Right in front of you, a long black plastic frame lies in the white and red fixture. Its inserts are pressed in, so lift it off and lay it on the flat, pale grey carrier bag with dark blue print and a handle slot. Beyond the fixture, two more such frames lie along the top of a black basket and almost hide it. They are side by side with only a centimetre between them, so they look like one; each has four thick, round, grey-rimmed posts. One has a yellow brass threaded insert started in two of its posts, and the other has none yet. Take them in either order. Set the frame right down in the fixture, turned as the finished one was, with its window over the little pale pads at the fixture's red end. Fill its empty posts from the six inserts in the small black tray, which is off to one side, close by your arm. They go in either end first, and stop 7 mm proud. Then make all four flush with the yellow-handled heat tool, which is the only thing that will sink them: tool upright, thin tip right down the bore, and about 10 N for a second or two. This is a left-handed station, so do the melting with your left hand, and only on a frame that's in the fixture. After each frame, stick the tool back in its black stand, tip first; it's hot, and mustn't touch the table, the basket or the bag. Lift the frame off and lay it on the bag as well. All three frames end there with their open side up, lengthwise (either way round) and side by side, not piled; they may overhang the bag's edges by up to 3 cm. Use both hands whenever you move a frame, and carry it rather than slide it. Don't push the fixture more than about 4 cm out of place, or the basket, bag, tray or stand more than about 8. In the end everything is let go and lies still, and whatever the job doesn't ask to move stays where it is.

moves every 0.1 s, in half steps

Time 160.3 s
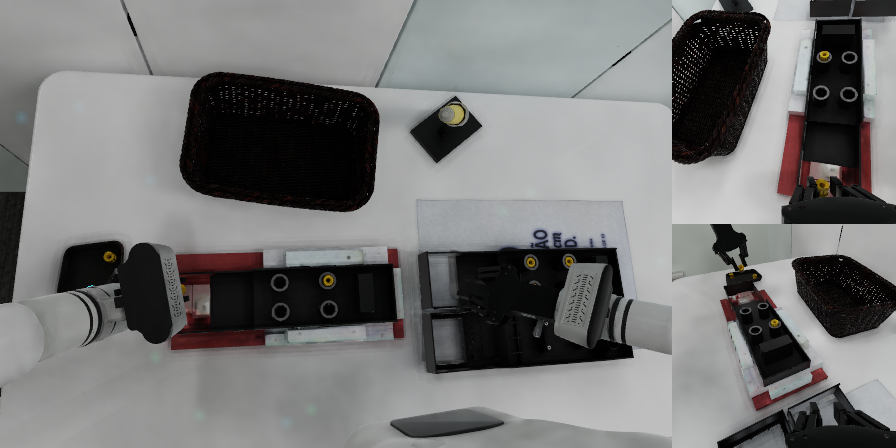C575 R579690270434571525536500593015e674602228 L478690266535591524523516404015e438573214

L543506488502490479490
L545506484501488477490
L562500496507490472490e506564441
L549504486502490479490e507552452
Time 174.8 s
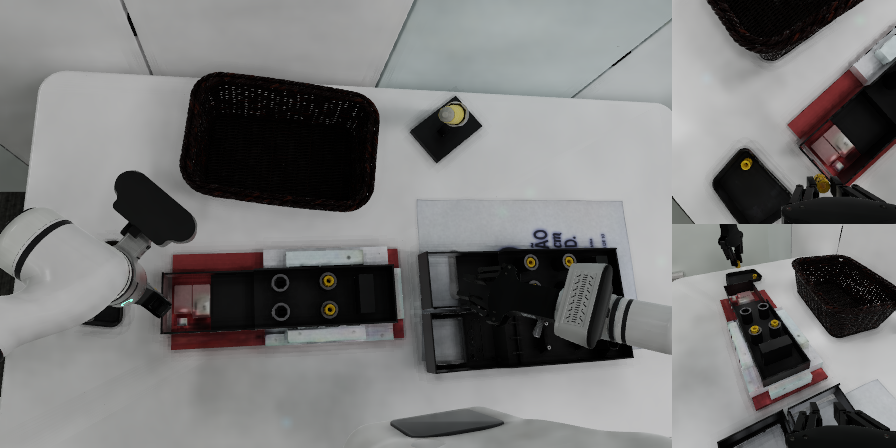C575 R579690270434571525536500593015e674602228 L466690265500600500577500436015e439583226

L562502506498528501490
L560500510502524499490
L557500510502524499490
L564502510500528500490
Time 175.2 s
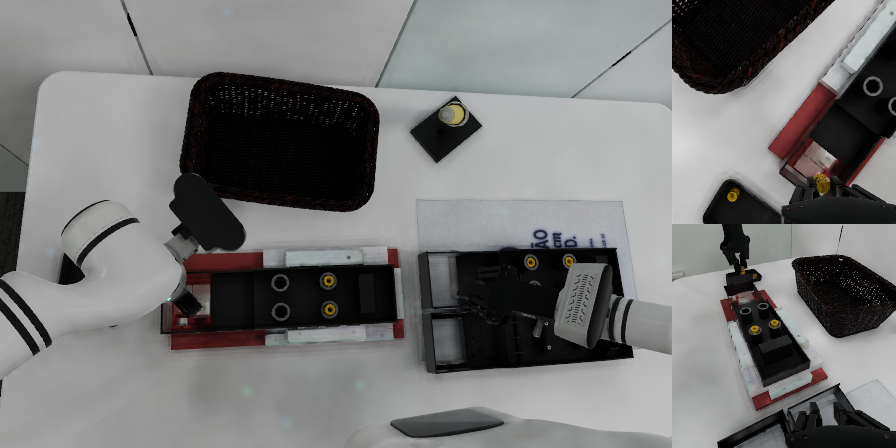C575 R579690270434571525536500593015e674602228 L478691266500600500564500423015e442587233

L560502508500524500490
L560500508500524500490
L566500508500530500490
L560500510500524497490
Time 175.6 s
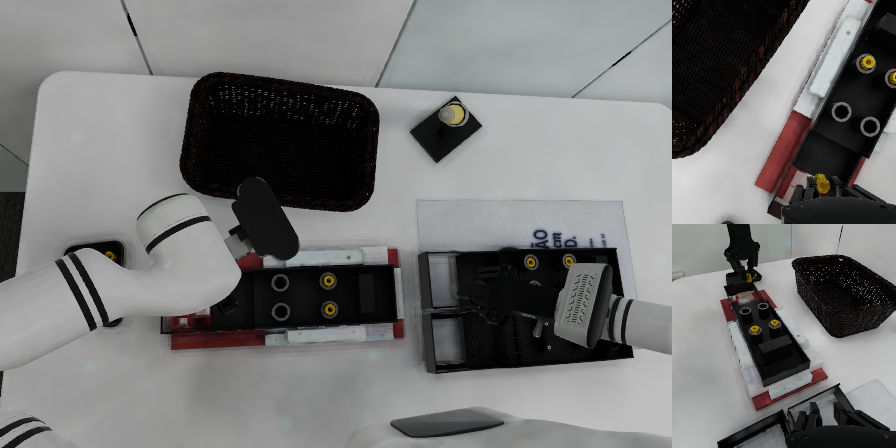C575 R579690270434571525536500593015e674602228 L490691268500600500549500413015e447591242

L559502509502524499490
L559502506500526500490
L560500508500524500490
L545506507500514500490
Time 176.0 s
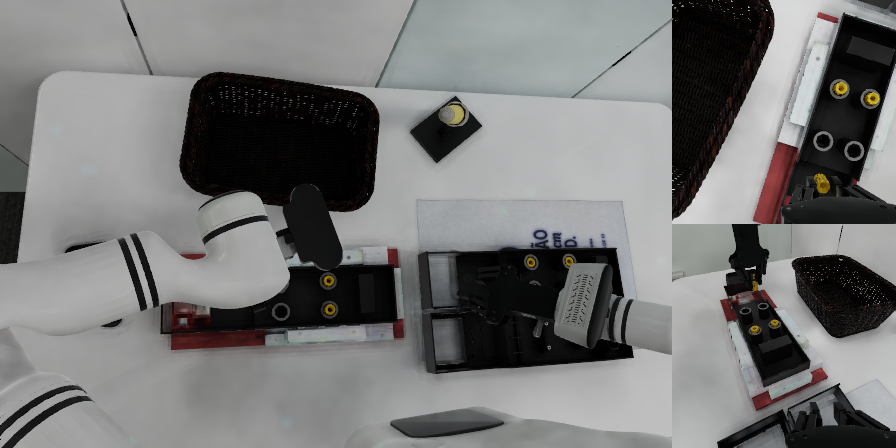C575 R579690270434571525536500593015e674602228 L501691269500600500535500406015e453595250

L536512505500506500490e527528520
L530512503
L527508503500502500490
L521506505
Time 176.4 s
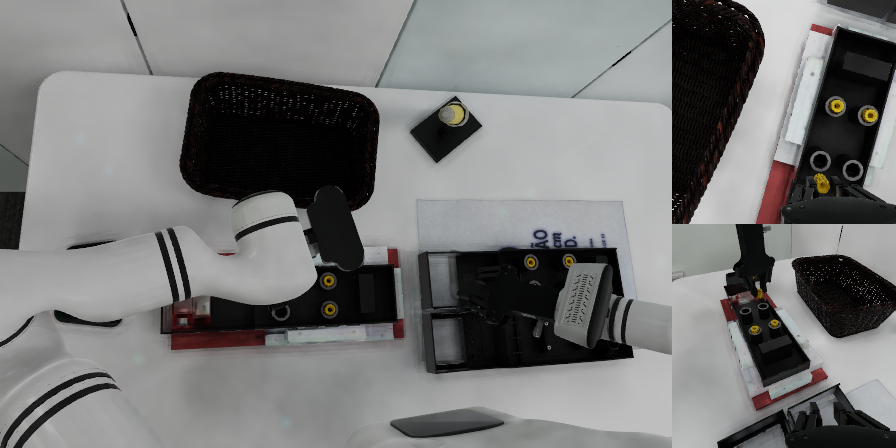C575 R579690270434571525536500593015e674602228 L506693270500600500532500405015e458599253

L516506501
L511504502500502500490
L508504501
L510504503
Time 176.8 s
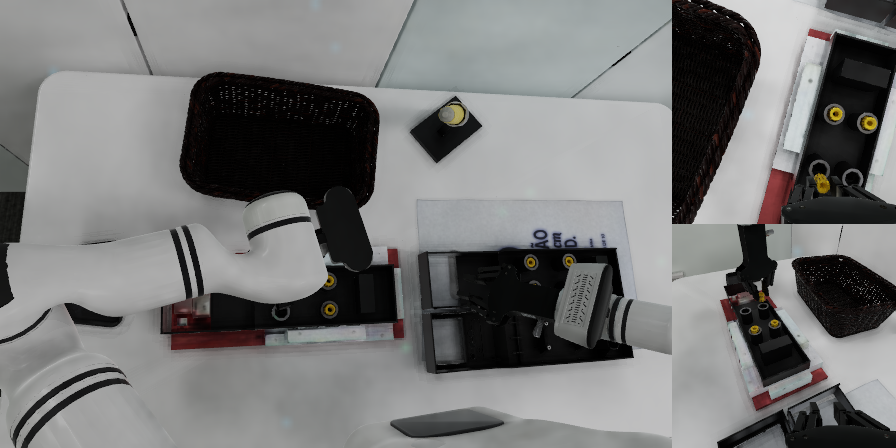C575 R579690270434571525536500593015e674602228 L509694270500600500531500405015e460601255

L511504502
L510504500
L504502499
hold
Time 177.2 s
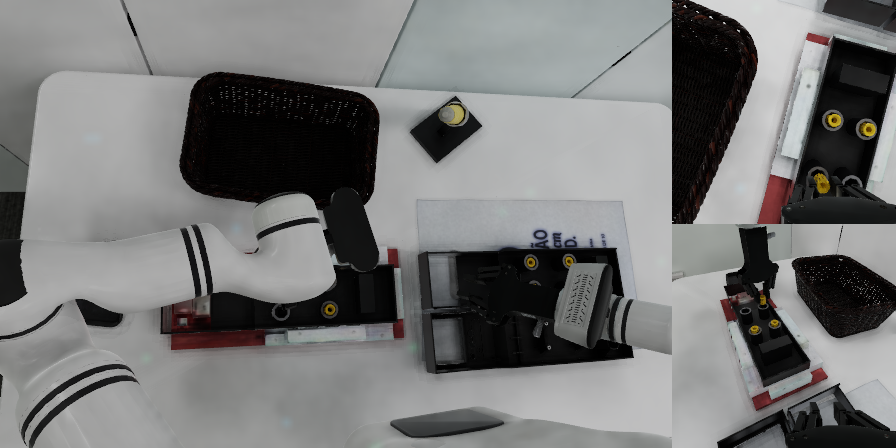C575 R579690270434571525536500593015e674602228 L511695270500600500531500405015e461602256

hold
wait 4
L500504503
L501506502
L502508499
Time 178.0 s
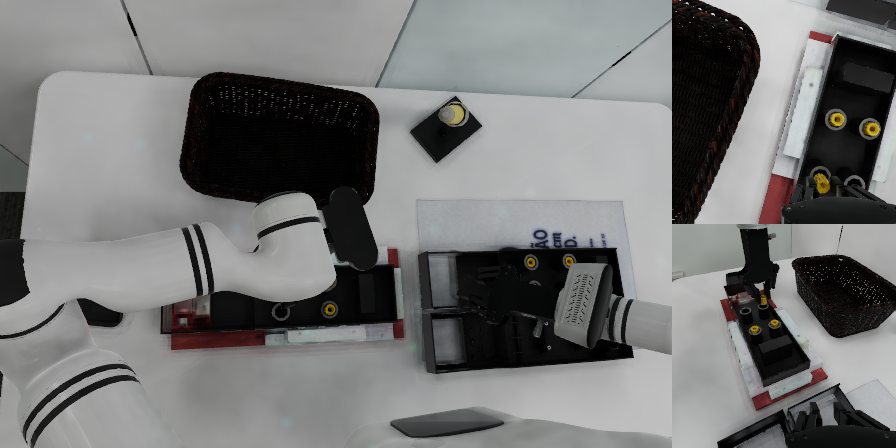C575 R579690270434571525536500593015e674602228 L510696271500600500532500405015e461602256

L503508498
L502510499
L502510499
L500508497
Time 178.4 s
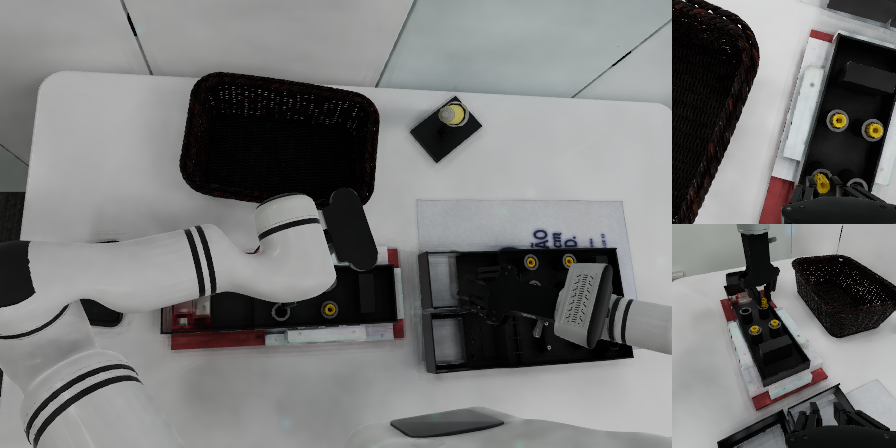C575 R579690270434571525536500593015e674602228 L510697271500600500532500405015e462603255

L500510497
L500512500
L500510500
hold
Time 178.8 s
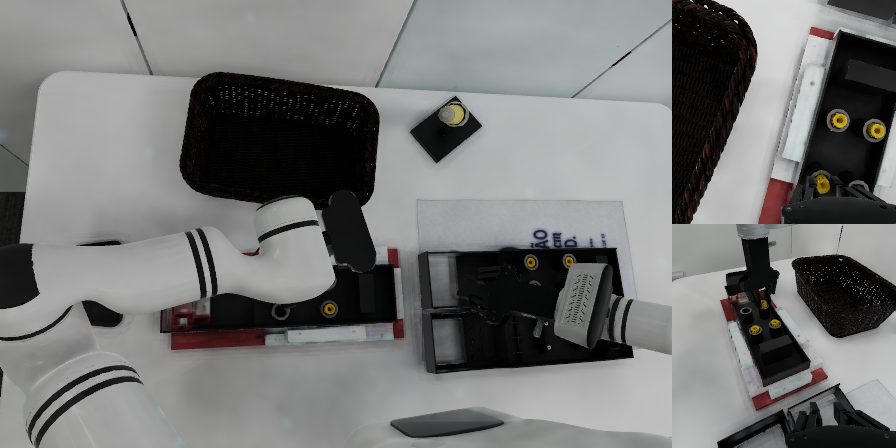C575 R579690270434571525536500593015e674602228 L510699271500600500532500405015e462604255

hold
hold
hold
L500500500500502500514
L500500500500502500507
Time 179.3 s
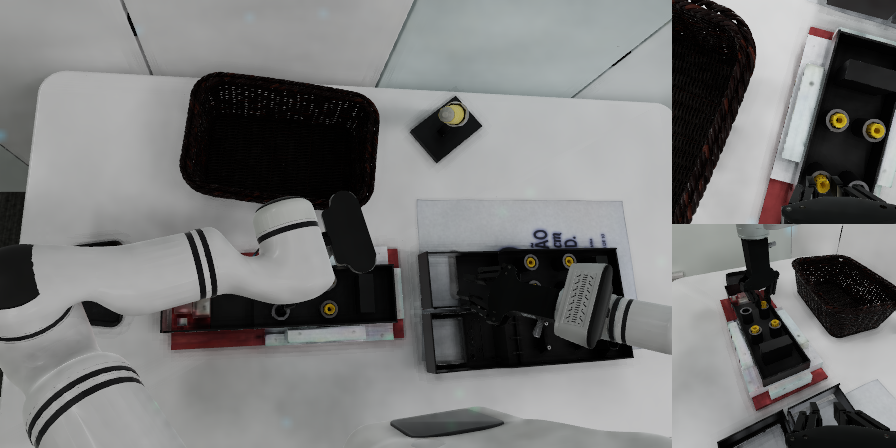C575 R579690270434571525536500593015e674602228 L510699270500600500531500405020e462604255

L500500500500500500505
hold
hold
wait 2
L500476500
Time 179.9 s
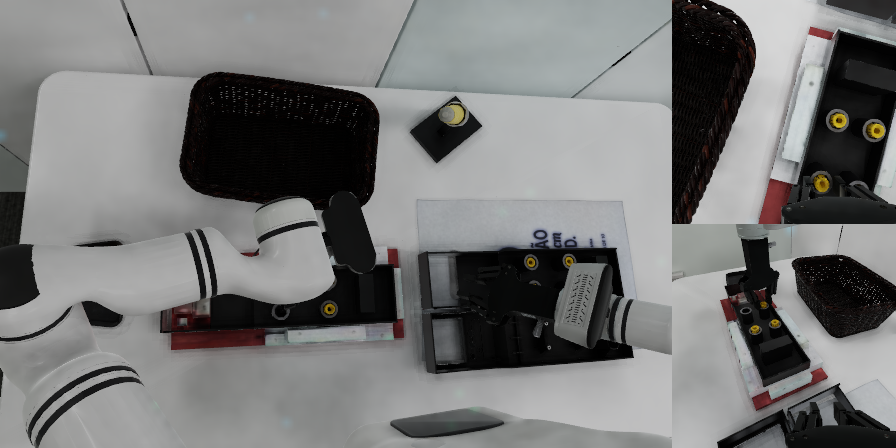C575 R579690270434571525536500593015e674602228 L510698270500600500531500405022e461603255

L500452500
L470462507
L438488511500504500500
L421500511
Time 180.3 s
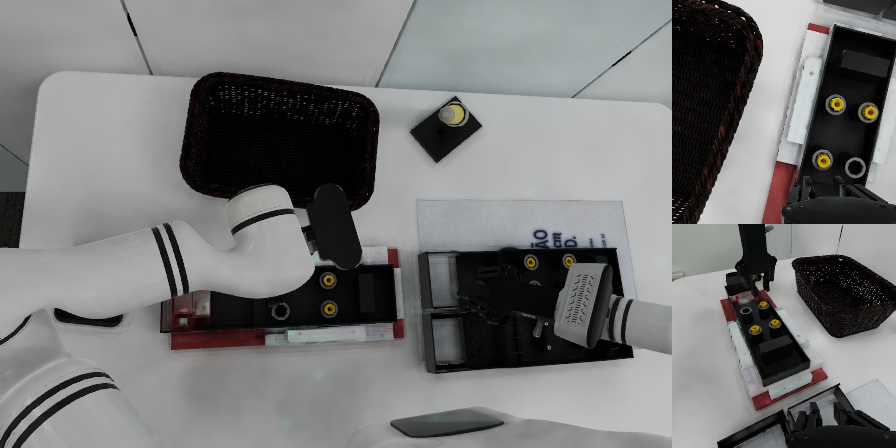C575 R579690270434571525536500593015e674602228 L503693271500600500528500404022e456598252

L447498509
L449498508501498502500
L440498510502502499500
L422500513500502500500
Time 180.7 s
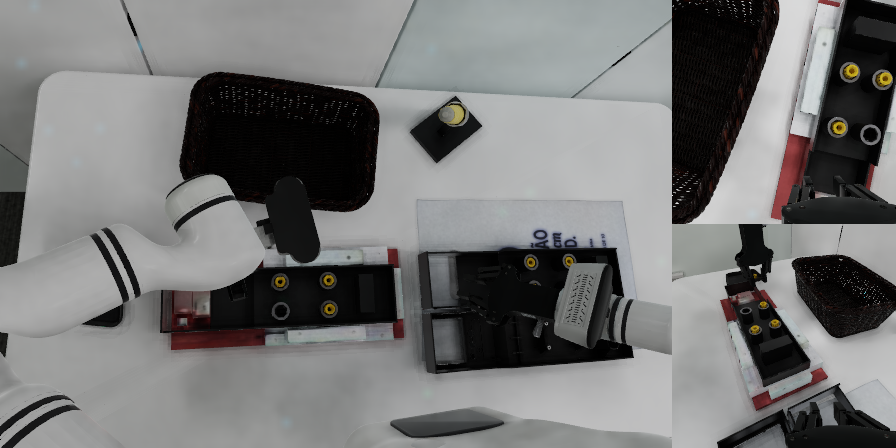C575 R579690270434571525536500593015e674602228 L492693273500600500527500404022e450594246

L449500508
L452498508
L442498508
L421498511501500502500
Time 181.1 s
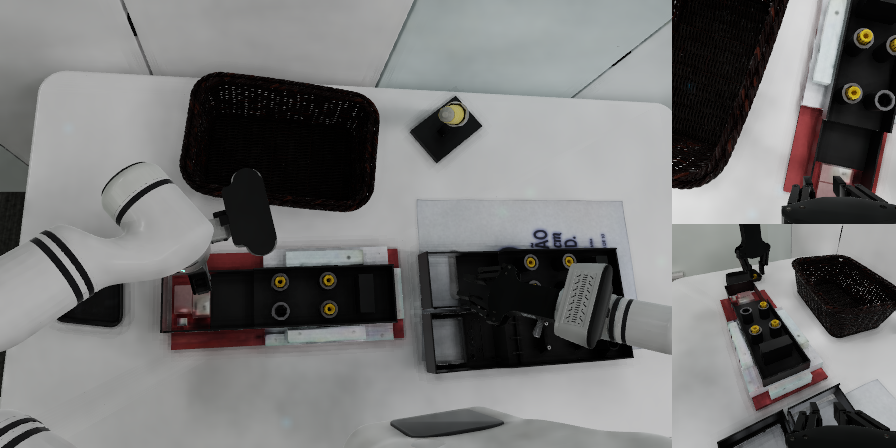C575 R579690270434571525536500593015e674602228 L480693275500600500526500403022e446590241

L450498507
L452502508
L441506511500502500500
L424508511
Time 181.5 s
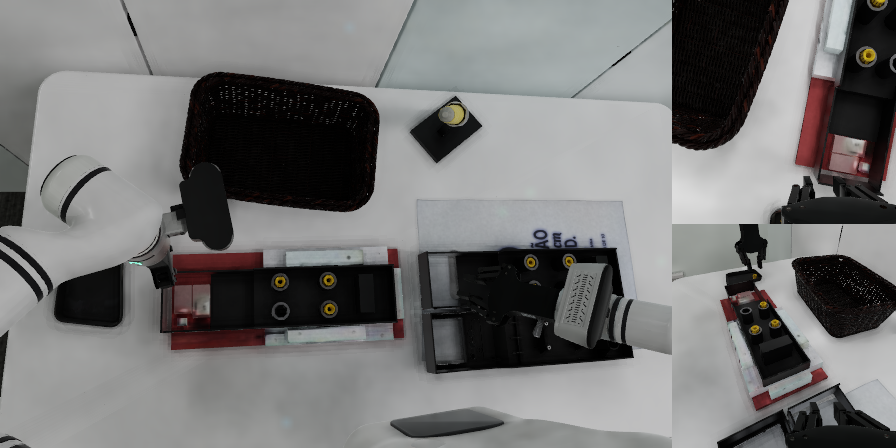C575 R579690270434571525536500593015e674602228 L468694277500600500524500403022e443588237

L458504507e494506482
L459514505502500499500e495514484
L448526504
L438528504497500500500
